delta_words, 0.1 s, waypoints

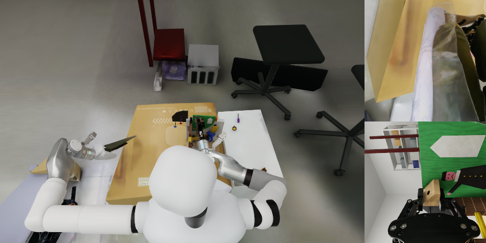R 69 1009 698, -14 -2 99, -4 100 2, 24. L -406 1137 527, 47 86 21, 83 -51 23, 70. Camera 1250, -1 83 56, 100 1 0

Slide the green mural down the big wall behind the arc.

R left 1 down 7 tipright 1 close 24 L left 1 tipaway 0
